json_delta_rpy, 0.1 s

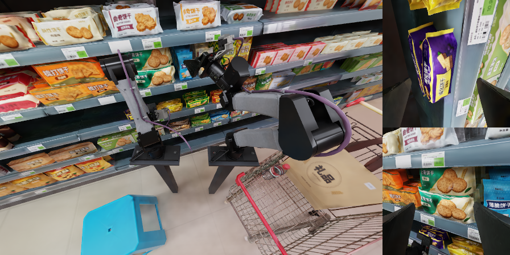R 272 13 204, 63 67 39, 77 -61 -19, 77. L 308 311 -168, 78 6 -63, -60 -23 -77, 86. Camera -259 8 441, 61 2 -79, 1 -100 -1

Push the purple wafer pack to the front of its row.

{"left": {"position": {"x": -4.2, "y": -1.5, "z": 5.5}, "rotation": {"roll": 0.3, "pitch": -0.6, "yaw": -0.1}, "grip": 1.00}}
